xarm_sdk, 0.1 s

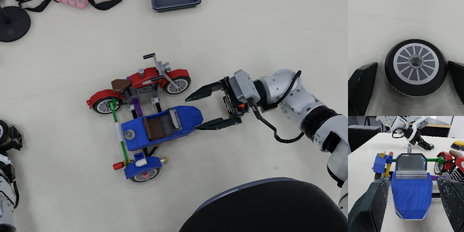R 279 -47 94, -1 100 -7, 100 2 7, 51. L 374 356 8, 85 16 -51, 18 -98 0, 78. Camera 76 54 684, 33 -10 -94, -28 -96 0
right.set_servo_cartesian([278.6, -46.9, 93.7, 135.4, -84.6, 135.5])
right.set_gripper_position(529)
left.set_servo_cartesian([373.8, 356.4, 8.5, 180.0, -59.3, 10.6])
left.set_gripper_position(811)

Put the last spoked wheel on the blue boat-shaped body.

right.set_servo_cartesian([278.4, -46.8, 93.5, 136.1, -84.8, 134.8])
right.set_gripper_position(536)
left.set_servo_cartesian([375.0, 355.0, 9.4, 180.0, -59.6, 10.1])
left.set_gripper_position(822)
